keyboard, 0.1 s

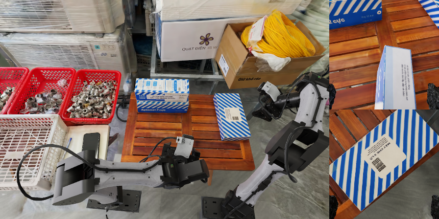R 425 675 439, -40 86 32, 64 1 77, 93. L 84 725 273, 17 59 79, 97 3 -24, 93. Camera 867, 2 85 53, 100 -2 0

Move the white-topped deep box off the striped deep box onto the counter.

L> d3 w1
